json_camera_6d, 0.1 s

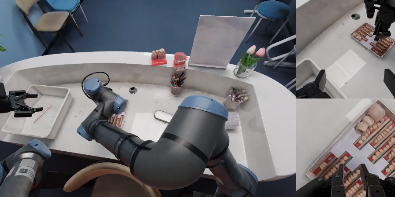R -234 81 908, 1 44 90, 81 -53 25, 27. L -526 19 722, 62 -4 78, 59 68 -43, 88. Camera 869, -7 -50 -86
{"right": {"position": [-0.234, 0.081, 0.908], "rotation": [-0.585, -0.727, 0.358, 0.811, -0.530, 0.248], "gripper": 0.027}, "left": {"position": [-0.526, 0.019, 0.722], "rotation": [0.521, -0.729, -0.444, 0.587, 0.684, -0.433], "gripper": 0.088}}

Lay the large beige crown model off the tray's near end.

{"right": {"position": [-0.237, 0.044, 0.927], "rotation": [-0.307, -0.851, 0.426, 0.950, -0.249, 0.187], "gripper": 0.036}, "left": {"position": [-0.526, 0.019, 0.722], "rotation": [0.520, -0.730, -0.443, 0.589, 0.683, -0.433], "gripper": 0.087}}
